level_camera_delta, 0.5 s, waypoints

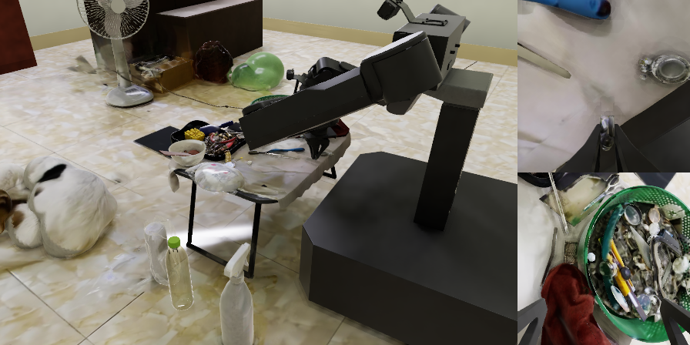R 141 548 1421, -50 81 30, 2 -34 94, 99. L 184 641 1171, -4 100 7, 96 2 27, 12. Camera 675, 0 52 86, 100 0 0

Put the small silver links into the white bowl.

R500500500500500500499 L420420510512498501488
